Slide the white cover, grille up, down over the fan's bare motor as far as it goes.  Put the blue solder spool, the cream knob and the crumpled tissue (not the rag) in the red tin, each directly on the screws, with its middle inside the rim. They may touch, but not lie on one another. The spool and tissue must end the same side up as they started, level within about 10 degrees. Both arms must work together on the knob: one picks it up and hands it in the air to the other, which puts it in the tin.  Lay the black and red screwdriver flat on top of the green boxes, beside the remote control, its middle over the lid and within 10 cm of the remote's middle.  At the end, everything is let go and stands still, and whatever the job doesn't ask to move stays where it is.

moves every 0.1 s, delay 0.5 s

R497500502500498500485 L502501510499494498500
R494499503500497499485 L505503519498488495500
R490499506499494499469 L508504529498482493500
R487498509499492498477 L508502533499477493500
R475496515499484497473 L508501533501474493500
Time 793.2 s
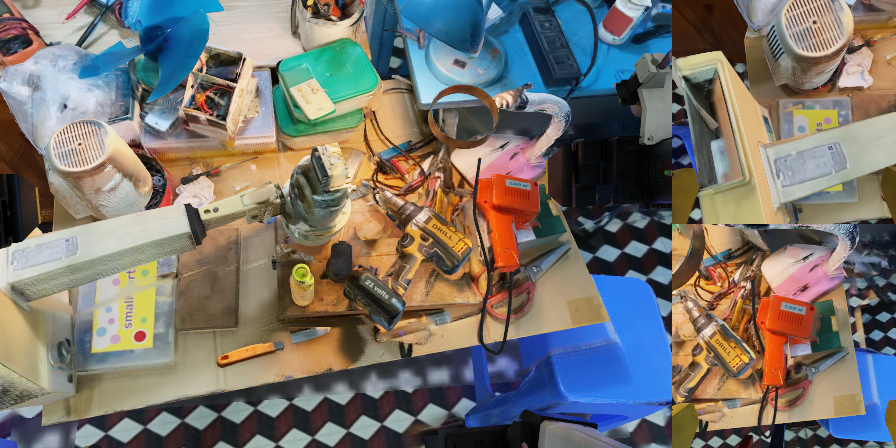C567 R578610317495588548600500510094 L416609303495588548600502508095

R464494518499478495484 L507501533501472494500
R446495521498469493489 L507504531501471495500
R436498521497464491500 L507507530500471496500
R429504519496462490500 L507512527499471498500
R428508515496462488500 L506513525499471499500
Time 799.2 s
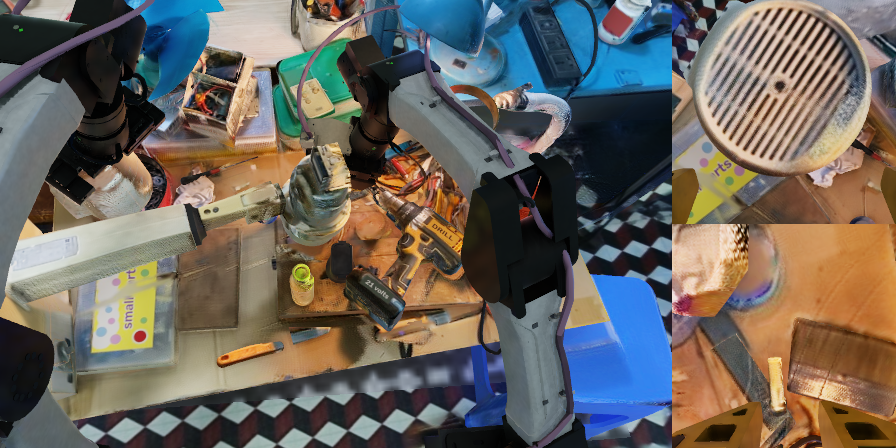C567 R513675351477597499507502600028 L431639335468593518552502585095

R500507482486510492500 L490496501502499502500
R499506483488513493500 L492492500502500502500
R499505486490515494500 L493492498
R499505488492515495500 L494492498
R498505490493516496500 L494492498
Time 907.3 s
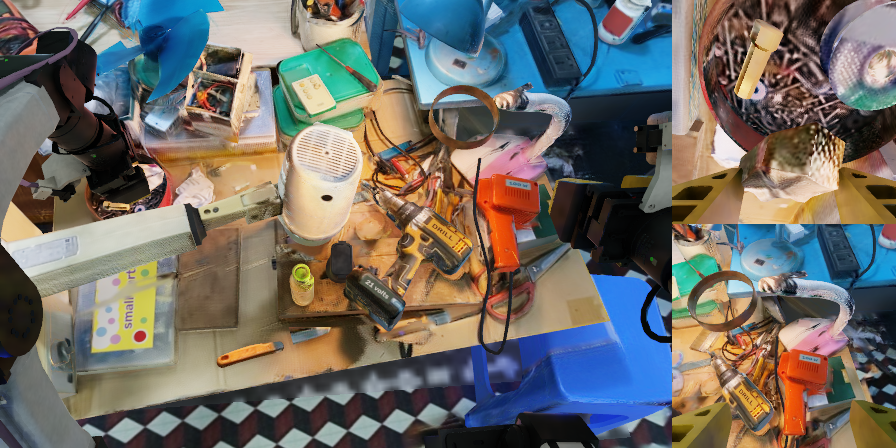C567 R571602310493557582600500508060 L431664341515598510457497590046

L500485503505498499500
L500485503505498499500
L500485503505498499500
L500485503504498499500
L500488503503499499500
L500493502
L499496502
L499496502
L499496502
L499497502
L499496502
L499496502
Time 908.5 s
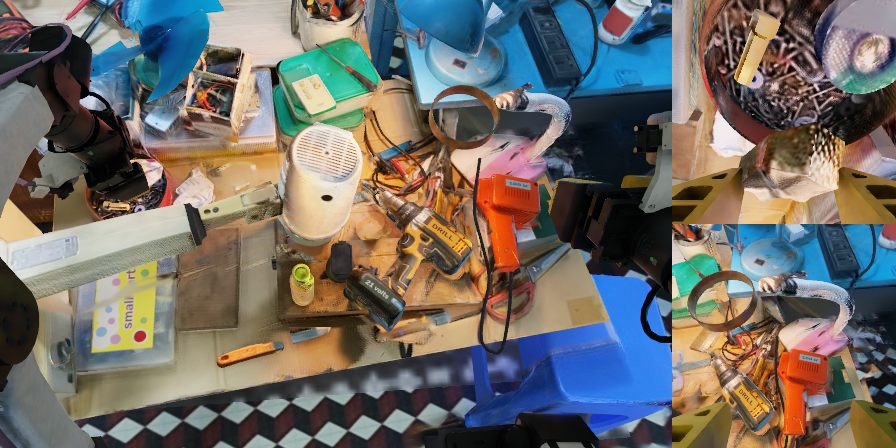C567 R571602310493557582600500508060 L432661342515598513456495590046

L499497502
L496502501501498499500
L492507500500497499500
L491513499499497499500
L490516499499497500500
L493517500
L495517501
L496512502
L496509502
L496507501500499500521
L496507500499499500521
L496506499498499500512
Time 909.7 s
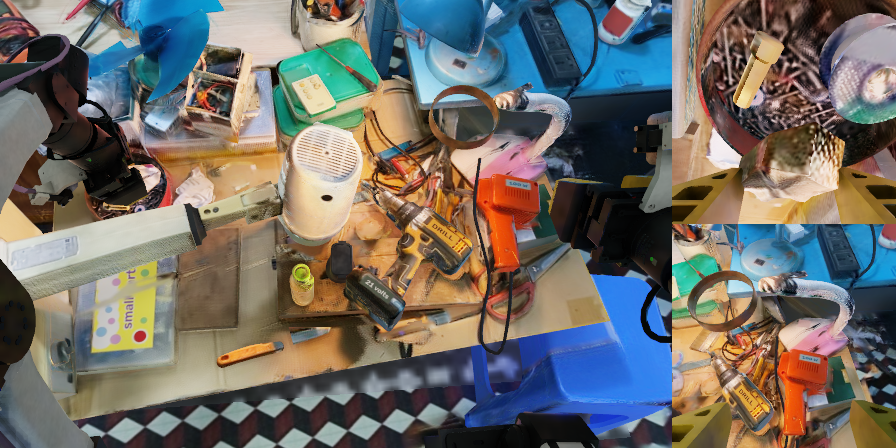C567 R571602310493557582600500508060 L430665341516598513454496589046

L496505500
L496505500
L496505500
L496494499
L496484499
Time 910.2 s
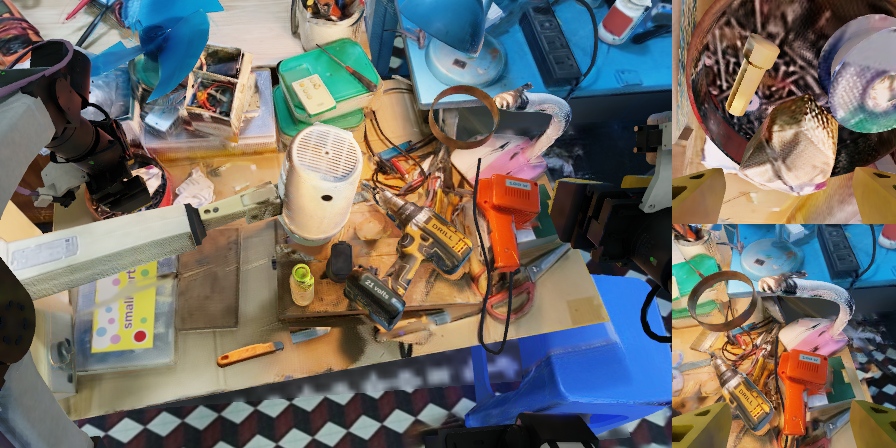C567 R571602310493557582600500508060 L430666341516598514454495588066

L501468499501500503500
L507457498502503505500
L517450493509514505500
L525442491517524505500
L523440489522533507500
L517445489523538509500
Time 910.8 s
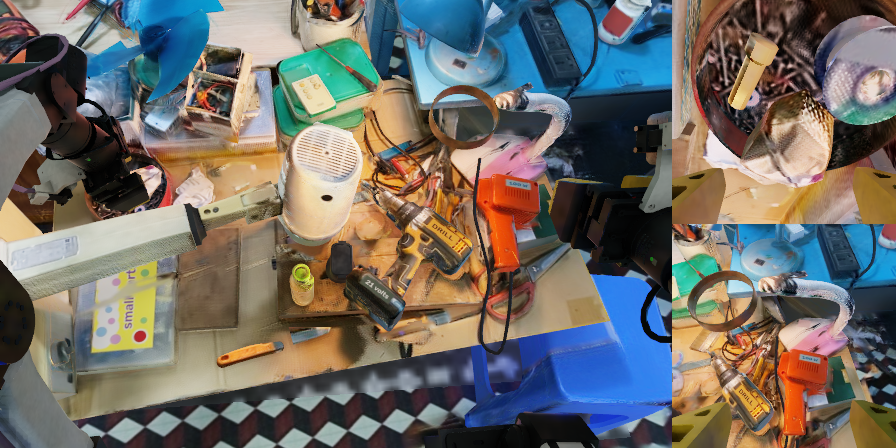C567 R571602310493557582600500508060 L429663342516598514453495588066

L507455489522540513500
L502464488520541516500
L496468484519542520500
L492466482520542523500
L487466480519541526500
